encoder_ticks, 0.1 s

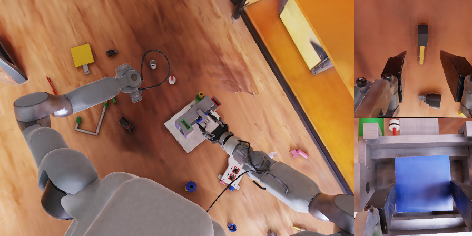R joints 4 47 -96 94 -122 -20 -2, 397 29 224, 30 84 -45, -94 33 -1, 54. L joints 38 -38 27 -80 58 0 59, 436 416 80, 23 26 -94, -78 62 -2, 34. Camera 122 3 1427, 19 10 -98, 46 -89 0
2090,2585,959,3118,656,1818,2029,54,2485,1611,2359,1137,2705,2050,2717,34

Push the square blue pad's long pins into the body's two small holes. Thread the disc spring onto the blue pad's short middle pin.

2087,2598,966,3116,663,1822,2019,13,2485,1611,2359,1137,2705,2050,2717,33
